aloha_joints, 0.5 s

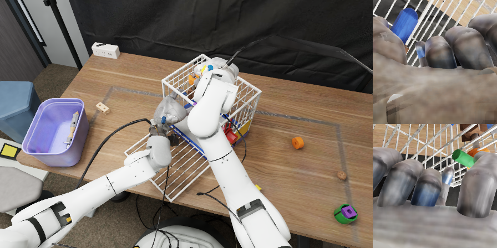R joints -22 4 -37 -100 -95 -52 68, 650 29 293, 22 40 -89, -82 57 5, 37, tips -48 -147 219, -52 -204 221, -19 -163 137, 1 -168 131, 22 -172 125. L joints 39 28 46 -100 -9 29 46, 656 78 164, 66 -63 -41, 69 72 -1, 49, tips -46 134 216, -48 205 218, -11 152 137, 10 155 132, 31 158 127. Camera 35 -43 880, 58 12 -80, 21 -98 0
[0.684, 0.487, 0.800, -1.743, -0.153, 0.498, 0.805, 0.51, -0.046, 0.134, 0.216, -0.048, 0.205, 0.218, -0.011, 0.152, 0.137, 0.010, 0.155, 0.132, 0.031, 0.158, 0.127, -0.392, 0.073, -0.646, -1.748, -1.659, -0.901, 1.188, 0.39, -0.048, -0.147, 0.219, -0.052, -0.204, 0.221, -0.019, -0.163, 0.137, 0.001, -0.168, 0.131, 0.022, -0.172, 0.125]

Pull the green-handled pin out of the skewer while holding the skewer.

[0.659, 0.407, 0.795, -1.625, -0.098, 0.458, 0.767, 0.02, -0.040, 0.146, 0.213, -0.042, 0.191, 0.217, -0.011, 0.152, 0.137, 0.010, 0.155, 0.132, 0.031, 0.158, 0.127, -0.424, 0.069, -0.629, -1.742, -1.581, -0.872, 1.096, 0.36, -0.048, -0.148, 0.219, -0.051, -0.203, 0.220, -0.019, -0.163, 0.137, 0.001, -0.168, 0.131, 0.022, -0.172, 0.125]
